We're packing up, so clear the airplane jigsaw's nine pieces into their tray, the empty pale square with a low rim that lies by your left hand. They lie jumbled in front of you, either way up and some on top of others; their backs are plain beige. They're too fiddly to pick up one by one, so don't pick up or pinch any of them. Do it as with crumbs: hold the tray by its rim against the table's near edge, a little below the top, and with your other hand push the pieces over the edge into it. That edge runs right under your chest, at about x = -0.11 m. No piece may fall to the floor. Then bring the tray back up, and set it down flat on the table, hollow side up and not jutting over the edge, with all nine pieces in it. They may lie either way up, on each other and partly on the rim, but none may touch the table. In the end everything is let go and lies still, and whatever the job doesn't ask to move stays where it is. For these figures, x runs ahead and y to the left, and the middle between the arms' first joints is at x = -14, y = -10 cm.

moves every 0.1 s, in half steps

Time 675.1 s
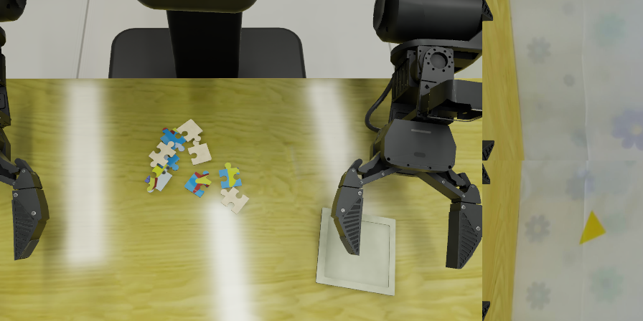C566 R429618263513527405401500486108e413591412 L547619265487524404401500513108e564596413

R500500500500500500460 L497506500506506505460
R500500500500500500460 L496514499512512507460
R500500500500500500460e455492493 L497518495520520510460e569500470
R500500500500500500460e442488490 L492526494528528517460e583504453
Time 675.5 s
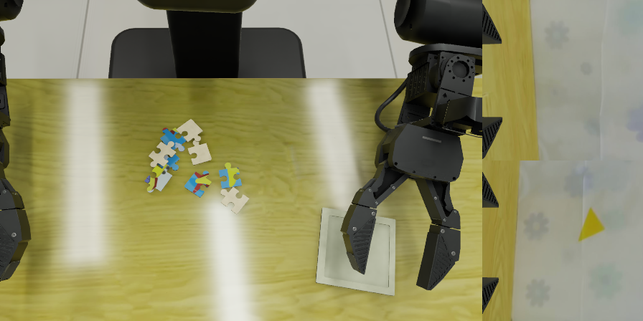C566 R429618263512527404401500487067e410590411 L544623266473535410404488524068e572596408

R506502502502496501460 L493528492530532516460
R502502501500500500460 L497530490534532519460
R496498499500502500460e451488487 L499532489534532519460
R498500499500502500465e440486483 L500532487534532519463
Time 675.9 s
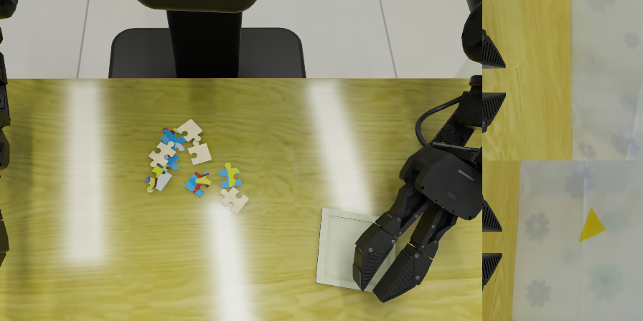C566 R429618263512527404401500487015e405589410 L541631266446549432416465541018e587598392

R504502501500498500478 L499534489535534520475
R502504501501500498492 L500534487535534520489
L494536488535532520500
Re465490490 L492538491537532521500
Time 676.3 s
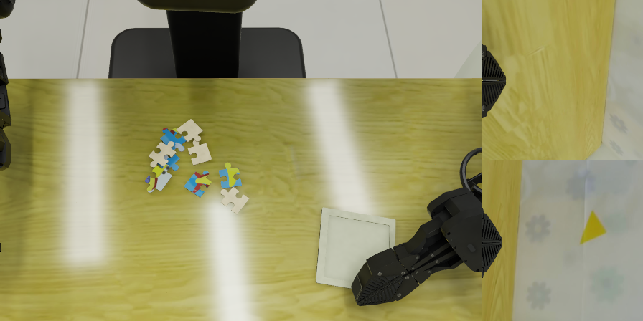C566 R429618263513527405401500487000e402588409 L539638265424553463435441548000e598596369

Re466490488 L491536493535532520500
L493536492535530517500
L495530493526522513500
L498520493517516508500
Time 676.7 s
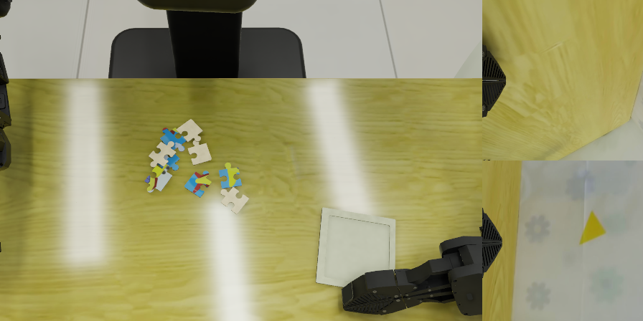C566 R429618263513527405401500487000e399588408 L537644264413548489453424545000e601592349

L498510496509508505500
L501504496
hold
hold
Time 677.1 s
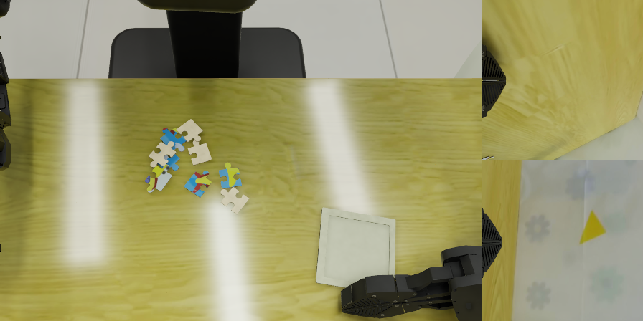C566 R429618263513527405401500487000e398587408 L537645264412547492455422544000e601592345

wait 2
L500506500
L500512500
L500512500
L500512500
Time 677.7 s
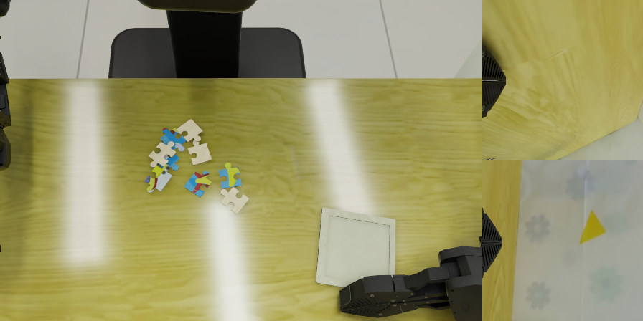C566 R429618263513527405401500487000e398587408 L537647264412547492455422544000e600592345

L500514497
L500500500
L500500500500500500500
hold
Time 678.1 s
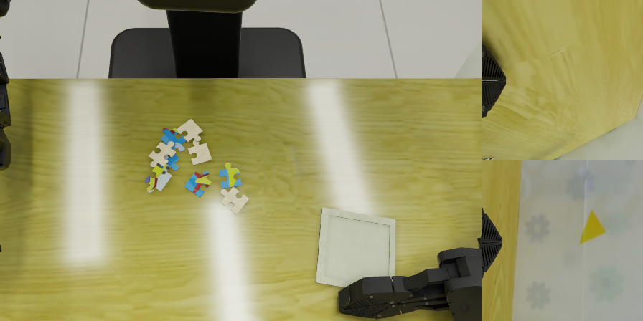C566 R429618263513527405401500487000e398587408 L537647264411546492456422544000e600593345

hold
hold
hold
L497502510
L493502522500500497500
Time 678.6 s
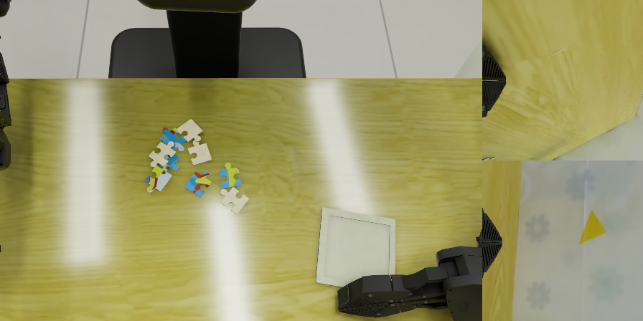C566 R429618263513527405401500487000e398587408 L536647265411546492456422545000e600593347

L500502533501496496500
L507502536502492497500
L516502554501486498500
L521502570500480500500
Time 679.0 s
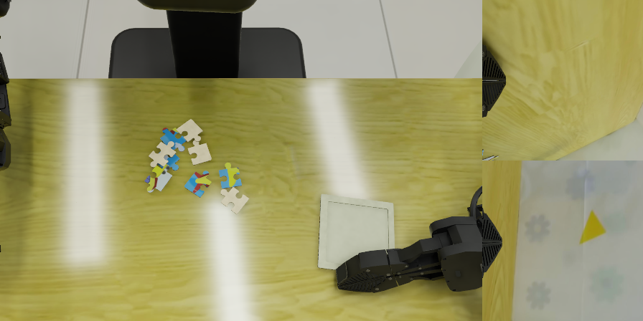C566 R429618263513527405401500487000e398587408 L537647273413547485452422541000e602593359

L521504580500478500500
L517504582501478498500
L509502586501488498500
L505502585
